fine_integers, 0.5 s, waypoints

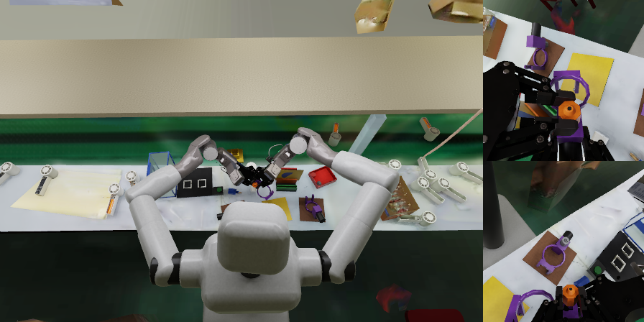R 372 -41 204, -32 62 -71, 64 70 32, 20. L 409 -42 157, -26 -70 -67, -49 69 -54, 30. Camera -139 25 1234, 52 -1 -85, -1 -100 0
37243,-4135,20397,-7539,-23805,-7203,1972,40858,-4220,15718,5225,-24733,9599,2991

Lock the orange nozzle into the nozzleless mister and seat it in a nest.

37535,-4638,19369,-7547,-23297,-7798,0,40858,-4220,15718,5225,-24733,9599,0
